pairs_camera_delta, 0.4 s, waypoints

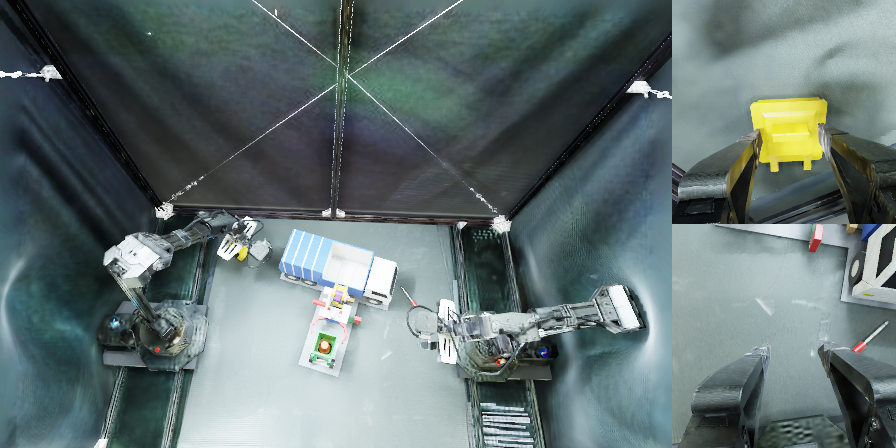R 224 293 1052, -52 30 80, 11 -90 41, 36. L -317 81 1327, -4 43 90, -53 76 -39, 46. Camera 1257, 3 -44 -90

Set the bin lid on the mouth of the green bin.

R: position x=+0 y=+0 z=+0 rotation rx=+0.0 ry=+0.4 rz=+0.1 grip=-1 | L: position x=+1 y=+2 z=+0 rotation rx=-0.4 ry=+0.6 rz=+0.4 grip=-44
